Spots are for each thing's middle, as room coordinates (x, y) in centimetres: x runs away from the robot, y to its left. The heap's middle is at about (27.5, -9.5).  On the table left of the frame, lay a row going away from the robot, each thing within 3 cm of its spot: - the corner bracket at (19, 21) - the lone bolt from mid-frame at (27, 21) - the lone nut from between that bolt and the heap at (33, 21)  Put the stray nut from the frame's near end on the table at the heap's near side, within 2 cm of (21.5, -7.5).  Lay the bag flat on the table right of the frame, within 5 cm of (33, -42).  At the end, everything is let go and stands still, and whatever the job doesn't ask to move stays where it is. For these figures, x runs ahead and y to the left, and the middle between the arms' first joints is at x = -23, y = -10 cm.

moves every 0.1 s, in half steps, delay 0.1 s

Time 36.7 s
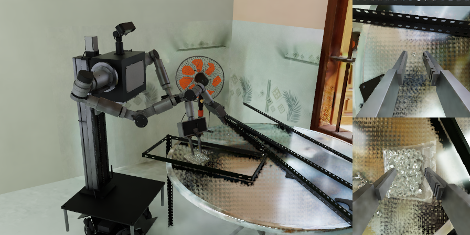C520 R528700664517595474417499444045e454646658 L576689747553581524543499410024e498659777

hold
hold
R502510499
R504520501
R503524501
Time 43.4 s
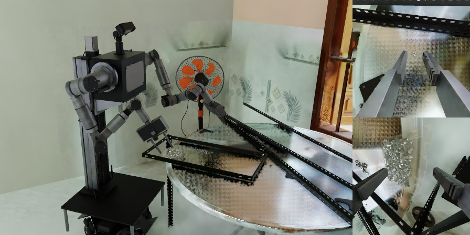C520 R487704681553585496415553505071e400680653 L576689747553581524543499410024e498659777

R510516498
R510518498
R511518500
R510518498
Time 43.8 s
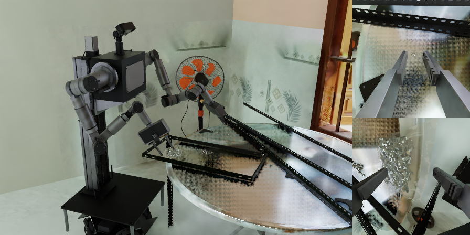C520 R489708681552585496415553504071e400680652 L576689747553581524543499410024e498659777

R506510500500500500470
R502502499500500500470
R500500500500500500480
R498502501500500500490
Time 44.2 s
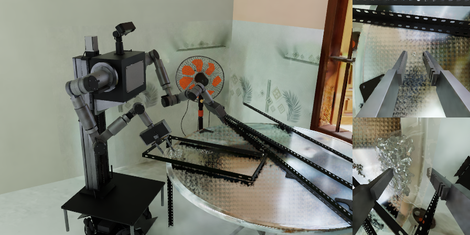C520 R491709681553585496416553505051e400680651 L576689747553581524543499410024e498659777

R497502499500500500491
R499502498500500500492
R500500500500500500493
R500500500500500500494
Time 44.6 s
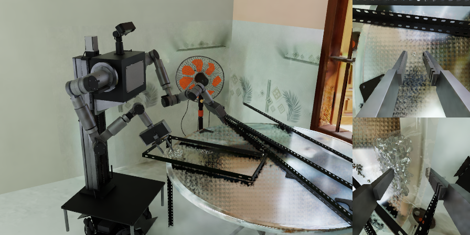C520 R491709681553585496416553505048e400680651 L576689747553581524543499410024e498659777

R496492499500500500485
R494482500
R496476501500500500480
R498472501500500500484
R503464501500500500479
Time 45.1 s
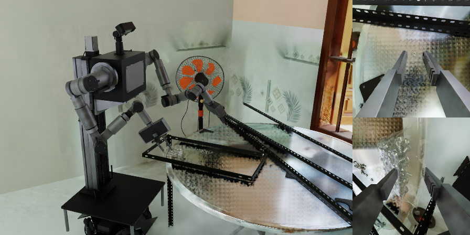C520 R490705681553585496416553505036e402679652 L576689747553581524543499410024e498659777

R508458499500498500483
R521450499500498500480
R530446500500500500483
R539450501502500499478
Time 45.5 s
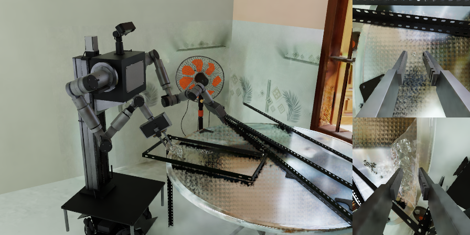C520 R492697680552585496415552504021e409677655 L576689747553581524543499410024e498659777

R546456498502500499481
R529460498499500498486
R509460501499500498489
R511450477498510494489
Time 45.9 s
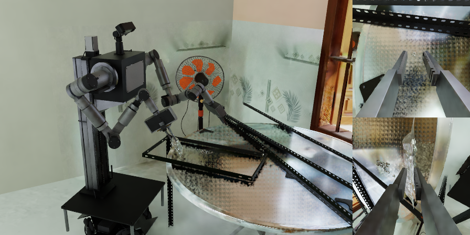C520 R498688680552586496415552505011e419673658 L576689747553581524543499410024e498659777

R519442453497520491490
R526438431498524490490
R530438419498524490490
R533438414497526491490
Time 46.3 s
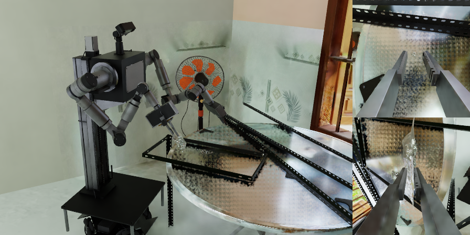C520 R502677669555583487419556515011e427670658 L576689747553581524543499410024e498659777

R533438414497524491490
R520462450497514492490
R507486485
hold
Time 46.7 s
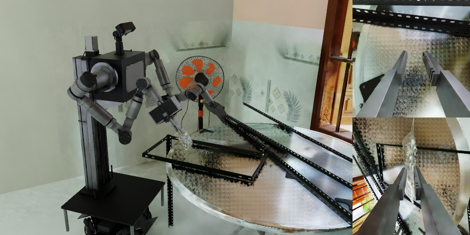C520 R507668655557579478425561525011e435666654 L576689747553581524543499410024e498659777

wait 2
R514508480499502498490e498504484
R543534429496510495490e494516443
R568564365494522494490e485524395
R574582316493528492490e473524365
